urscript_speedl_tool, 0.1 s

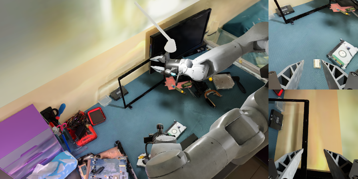R 98 811 826, -89 22 41, -15 -97 18, 43. L 113 974 490, -6 76 64, 100 1 8, 37. Camera 1063, 0 78 62, 100 0 0

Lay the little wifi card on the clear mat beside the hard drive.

halt
